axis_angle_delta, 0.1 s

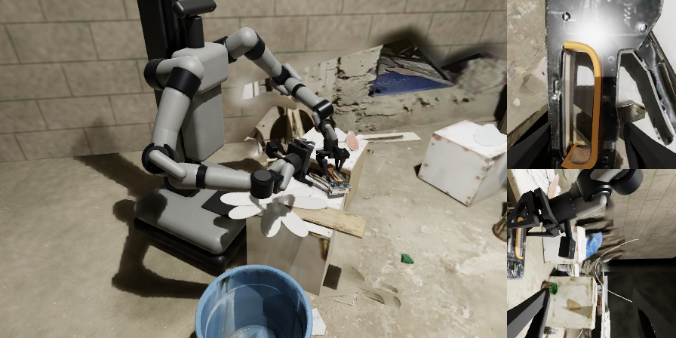R 473 -28 552, 19 98 -11, 11 9 99, 67. L 508 179 362, 23 -27 -94, -72 -69 2, 56. Base. Camera 722 -851 1064, -40 72 -56, 88 48 0

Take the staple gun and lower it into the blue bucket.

right position: 0.0 0.0 0.0; rotation: 0.83 0.54 0.11 0.1; gripper: 6.8
left position: 0.2 -0.3 3.2; rotation: -0.25 0.06 -0.97 3.5; gripper: 1.5
base: 0.0 0.0 0.0
